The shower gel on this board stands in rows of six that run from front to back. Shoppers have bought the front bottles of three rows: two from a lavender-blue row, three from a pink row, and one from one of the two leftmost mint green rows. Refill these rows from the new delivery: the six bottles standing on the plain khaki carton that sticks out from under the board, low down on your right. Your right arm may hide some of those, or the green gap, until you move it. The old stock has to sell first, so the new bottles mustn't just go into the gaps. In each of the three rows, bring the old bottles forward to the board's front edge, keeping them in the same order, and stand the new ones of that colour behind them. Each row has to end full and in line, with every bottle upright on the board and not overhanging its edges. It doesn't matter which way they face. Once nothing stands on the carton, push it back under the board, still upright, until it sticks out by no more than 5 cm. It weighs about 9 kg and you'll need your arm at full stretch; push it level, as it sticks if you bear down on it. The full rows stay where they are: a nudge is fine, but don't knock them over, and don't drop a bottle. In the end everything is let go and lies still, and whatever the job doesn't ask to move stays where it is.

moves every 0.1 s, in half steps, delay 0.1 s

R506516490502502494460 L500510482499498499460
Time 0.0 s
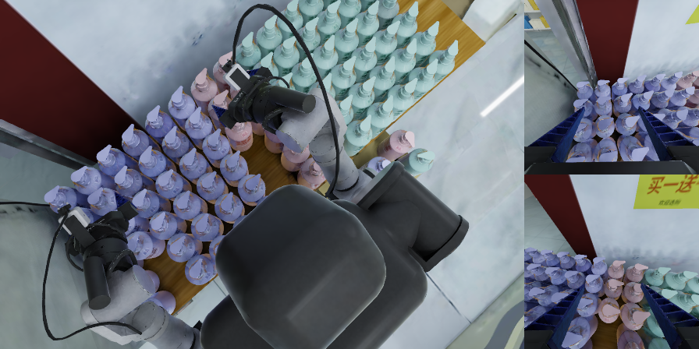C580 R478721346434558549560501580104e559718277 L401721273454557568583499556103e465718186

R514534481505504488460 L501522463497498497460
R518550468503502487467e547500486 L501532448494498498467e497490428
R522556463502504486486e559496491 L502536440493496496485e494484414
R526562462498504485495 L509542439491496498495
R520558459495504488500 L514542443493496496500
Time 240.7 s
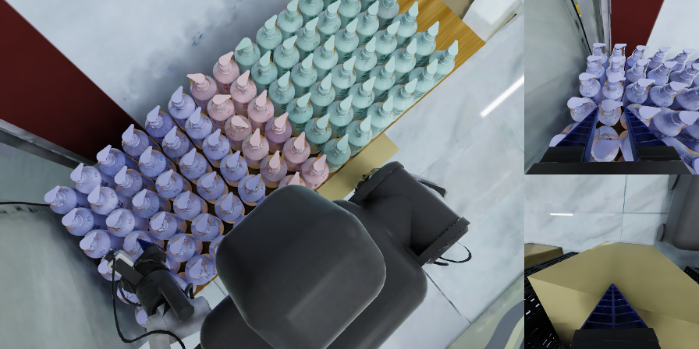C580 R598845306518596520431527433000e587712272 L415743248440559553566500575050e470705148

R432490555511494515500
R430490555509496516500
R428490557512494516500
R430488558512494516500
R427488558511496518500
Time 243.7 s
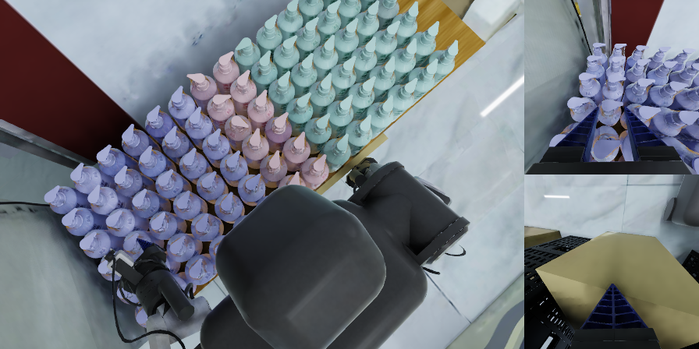C580 R588841318509595530432528433000e588711270 L415743248440559553566500575050e470705148

R506500502
R508500500
R507500498
R506500500
R506500500
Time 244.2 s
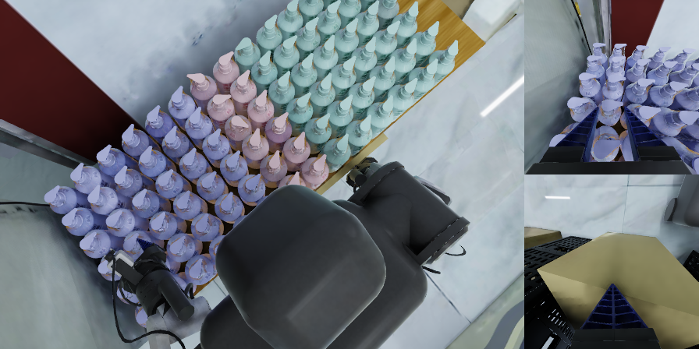C580 R588841318510595530432529433000e589711270 L415743248440559553566500575050e470705148

R505500497
R504500498
R504500498
R504500498
R504500498
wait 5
R515498484
R529498470
R536472457499502501540
R534446455499502501540
R534422458500498500540
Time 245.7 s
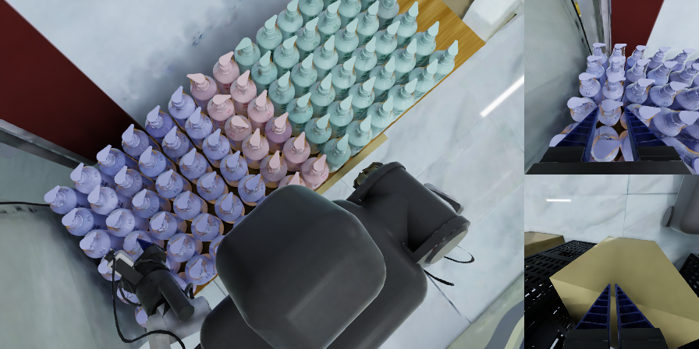C580 R595837312511595530431529434021e595707265 L415743248440559553566500575050e470705148

R526410462501498501525
R514438475501498501512
R505470488
R497488500
R500496500
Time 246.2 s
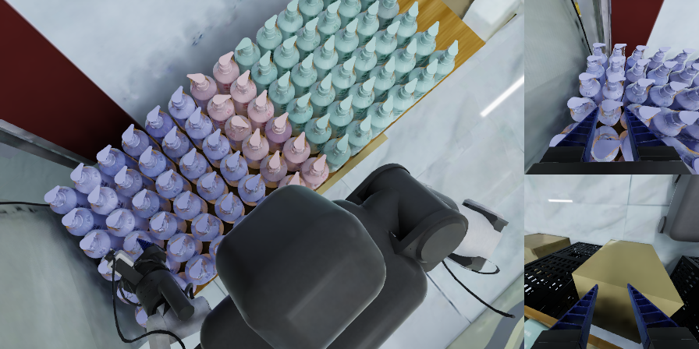C580 R601822305511595530432529433056e609695255 L415743248440559553566500575050e470705148

hold
hold
hold
hold
hold
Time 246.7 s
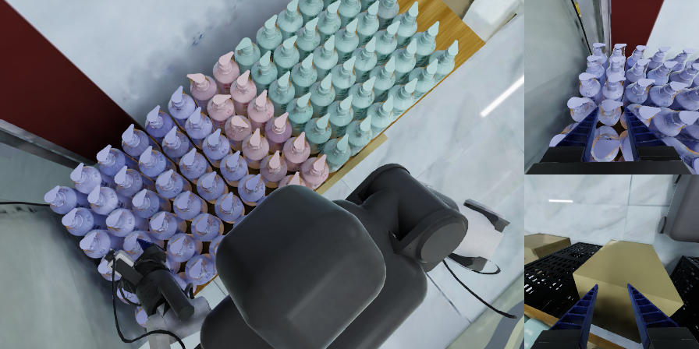C580 R601822305511595530432529433056e609695255 L415743248440559553566500575050e470705148

hold
hold
hold
hold
hold
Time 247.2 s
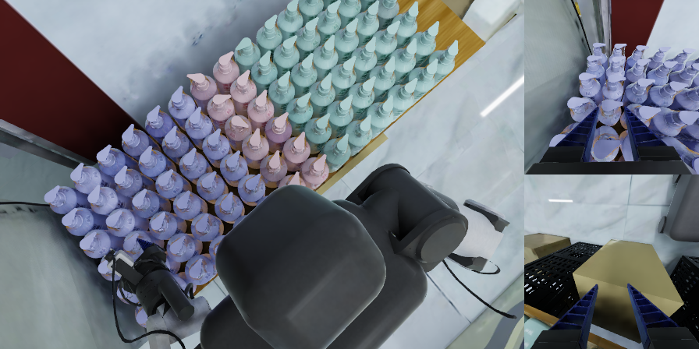C580 R601822305510595530432529433056e609695255 L415743248440559553566500575050e470705148

hold
hold
hold
hold
hold
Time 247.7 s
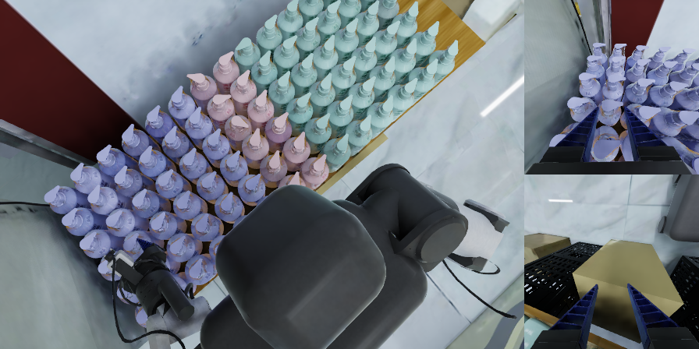C580 R601822305510595530432529433056e609695255 L415743248440559553566500575050e470705148

done
